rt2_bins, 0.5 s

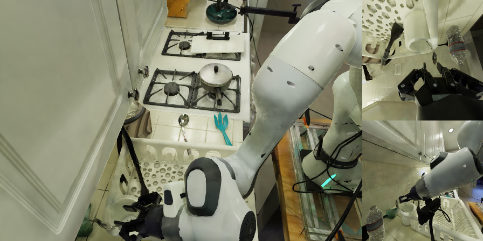R 629 335 194, 82 -17 -55, 24 97 6, 38. Camera 447 557 852, 9 -65 -75, -99 -14 0

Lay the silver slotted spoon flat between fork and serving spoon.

0 135 137 125 128 121 132 141
